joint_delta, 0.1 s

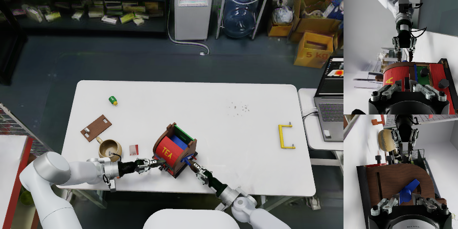R joints -47 41 -33 87 -49 7 36, 451 -56 104, 66 75 -1, 8 -6 99, 27. L joints 163 55 -56 -72 25 -18 -72, 445 65 115, 21 -97 -9, -8 7 -99, 17. Camera 48 -13 1338, 46 3 -89, 3 -100 -2

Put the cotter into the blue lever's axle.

R494489500506501500508500 L498491505501508497493499
